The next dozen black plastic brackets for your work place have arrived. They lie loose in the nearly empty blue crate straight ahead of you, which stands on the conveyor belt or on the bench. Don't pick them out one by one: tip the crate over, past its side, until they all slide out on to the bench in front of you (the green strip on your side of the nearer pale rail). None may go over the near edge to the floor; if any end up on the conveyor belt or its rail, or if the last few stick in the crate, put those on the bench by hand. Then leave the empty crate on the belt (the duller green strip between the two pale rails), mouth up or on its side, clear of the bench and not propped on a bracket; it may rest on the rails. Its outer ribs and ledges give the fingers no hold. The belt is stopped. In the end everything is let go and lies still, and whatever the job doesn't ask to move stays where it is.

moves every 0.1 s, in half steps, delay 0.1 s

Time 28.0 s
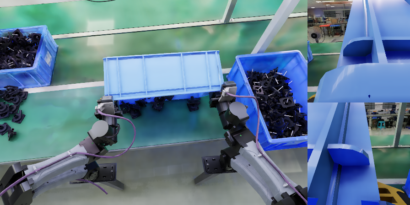C561 R563670364489503599599502511016 L449667351490494599599503511016

R501432490530500498490 L494454492512500497490
R500436492528500498490 L494460496510500497490
R502444494524500497490 L496470498506500496490
R504452496520502497490 L500478500504500496490
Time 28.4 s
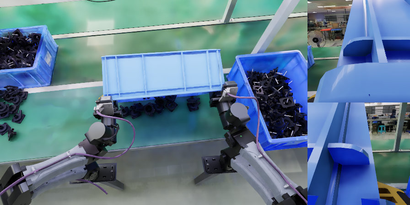C561 R562667364488499599599503512016 L449663350489489599599504511016

R504456496518502497490 L502482500
R504458496518502497490 L502484500
R506460496516502497490 L500486500
R504466496514502497490 L500490502
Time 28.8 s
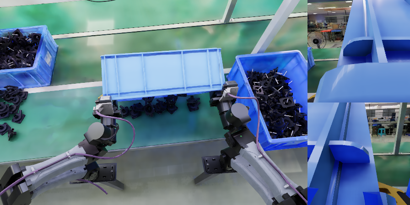C561 R562665363488495599599502512016 L449662349489488599599503511016

R502478498510500499490 L500494502
R500488500
L500504502
L500506502
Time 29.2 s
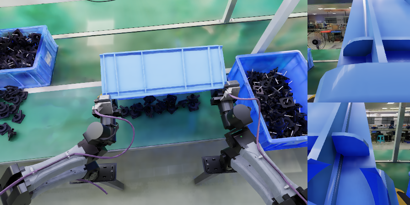C561 R562661363488489599599500512016 L449660349490487599599502511016

R500504502 L500508502
R500508496500500502490 L500510494500500500490
R501510488502500502490 L503512488504500500490
R501512482506500502490 L503514480508500502490
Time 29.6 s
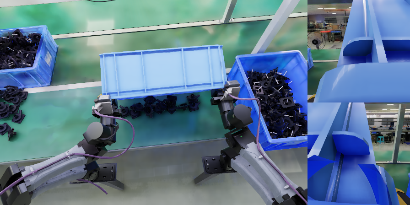C561 R563661363488488599599499512016 L449660349490487599599501511016

R503518478506500502490 L499518478510498503490
R503526480506500502490 L497522478510498503490
R501526484504500504490 L497520480510498503490
R499526484504500504490 L495518478510498503490
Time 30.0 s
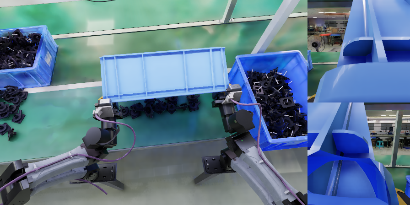C561 R564660359489483598599499511016 L450660347490483598599500510016

R499524486504500504490 L495518478510498503490
R497526490 L493516482508498504490
R496526496 L493514488504496504490
R494528502494498504490 L492514492
